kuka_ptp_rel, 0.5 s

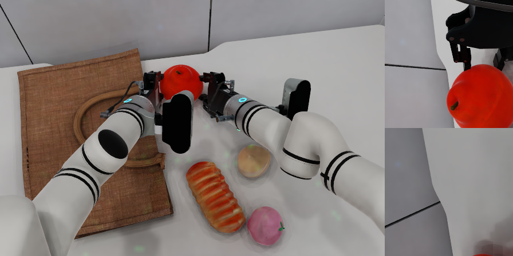R joints 61 128 -100 -13 -21 1 165, 572 -32 40, 75 30 -60, -65 12 -75, 35. L joints -62 -118 140 14 -130 -2 138, 582 61 54, 72 -29 -63, -63 11 -77, 35. Camera 116 71 782, 44 -8 -89, -17 -99 0

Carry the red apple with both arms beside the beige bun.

R: PTP_REL {A1 -0.50, A2 0.63, A3 3.59, A4 -0.73, A5 -2.57, A6 0.41, A7 -1.57}
R: GRIP(34.4)
L: PTP_REL {A1 -0.64, A2 0.11, A3 2.46, A4 -0.32, A5 -0.55, A6 -0.05, A7 -2.20}
L: GRIP(33.9)
